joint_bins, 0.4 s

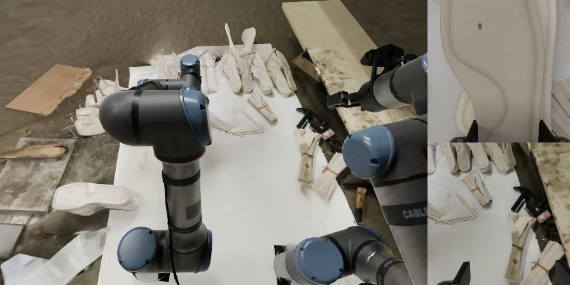R joints -72 -52 -111 -78 83 15, 366 -308 430, 49 2 -87, 1 -100 -2, 88. L joints -86 -118 -98 -54 90 -19, 623 164 40, -1 0 -100, 39 -92 0, 63. Camera -98 40 929, 54 2 -84, 6 -100 1

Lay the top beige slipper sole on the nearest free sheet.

128 128 128 128 128 128 255 128 129 128 128 128 128 132
